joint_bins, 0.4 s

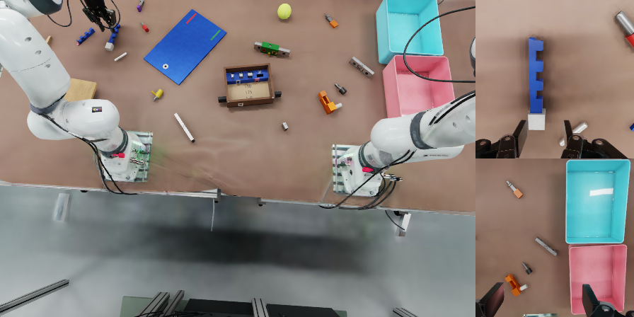R joints -4 -2 -2 -86 -1 83 -3, 529 -584 495, -4 0 -100, -4 -100 1, 85. L joints 13 29 0 -105 4 117 16, 547 662 83, -27 2 -96, -11 -99 1, 44. Camera -246 9 1035, 22 1 -98, 6 -100 0

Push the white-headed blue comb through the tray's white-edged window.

128 128 128 128 128 128 128 255 128 135 128 133 130 128 128 132
